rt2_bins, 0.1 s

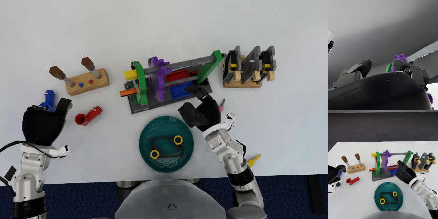R 289 -53 188, 35 67 66, 92 -11 -38, 40, tips -14 56 126, -15 105 123, -48 41 56. L 266 287 117, 49 2 -87, 76 -49 42, 39, tips 10 53 125, 11 100 132, 47 35 55. Camera 155 15 692, 20 -1 -98, -3 -100 1

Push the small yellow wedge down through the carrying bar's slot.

0 122 121 126 116 124 134 127 128 128 128 128 128 128 128 128 128 125 134 119 136 139 130 131 128 128 128 128 128 128 128 128 128
